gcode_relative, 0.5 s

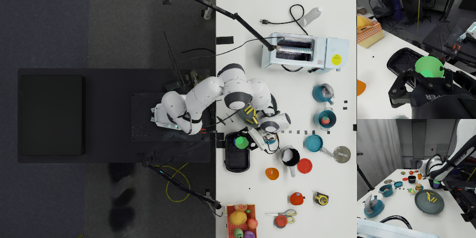R 363 -177 94, -63 -42 -65, -56 83 1, 76. Camera -50 -53 1992, 2 1 -100, 100 -1 2

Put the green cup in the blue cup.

G91 G1 X-0.9 Y-0.1 Z-0.2 A0.0 B0.0 C0.0 S37.1
